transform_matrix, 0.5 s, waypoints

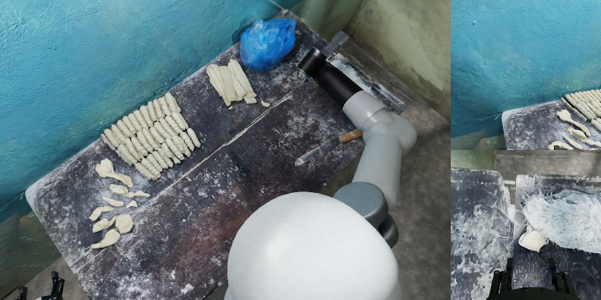R 413 -706 46, 3 -60 -80, -100 -4 -1, 49. L 395 432 249, 93 -25 -28, -26 -97 0, 69. Camera 133 59 1021, 27 -24 -93, -66 -75 0
right matrix: 0.031 -0.999 0.030 0.413 -0.799 -0.043 -0.599 -0.706 0.600 -0.005 -0.800 0.046; gripper: 0.049
left matrix: 0.272 -0.257 0.927 0.395 -0.073 -0.966 -0.247 0.432 0.960 -0.001 -0.282 0.249; gripper: 0.069

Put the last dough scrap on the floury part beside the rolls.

right matrix: 0.030 -0.999 0.028 0.414 -0.800 -0.041 -0.599 -0.726 0.600 -0.004 -0.800 0.017; gripper: 0.050
